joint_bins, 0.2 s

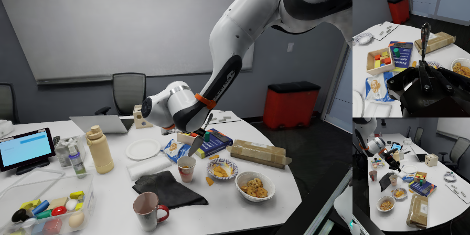R joints 11 35 23 -107 -58 97 -27, 539 122 227, 10 -79 -60, -100 -6 -7, 7. Camera 18 590 630, 77 -48 -42, -56 -83 -7

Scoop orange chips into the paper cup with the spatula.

127 128 129 128 128 128 128 1
